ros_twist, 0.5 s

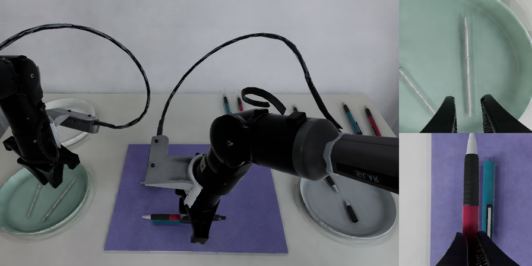R 262 32 72, 2 32 -95, 100 2 3, 10. L 333 299 63, -14 4 -99, -29 -96 0, 20. Camera 15 2 512, 71 3 -70, 3 -100 -1

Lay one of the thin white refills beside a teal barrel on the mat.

right_twist: {linear: {x: 0.001, y: -0.001, z: 0.000}, angular: {x: 0.01, y: -0.01, z: -0.01}}
right_gripper: {position: 0.000}
left_twist: {linear: {x: 0.000, y: 0.001, z: 0.000}, angular: {x: 0.00, y: 0.00, z: 0.00}}
left_gripper: {position: 0.020}
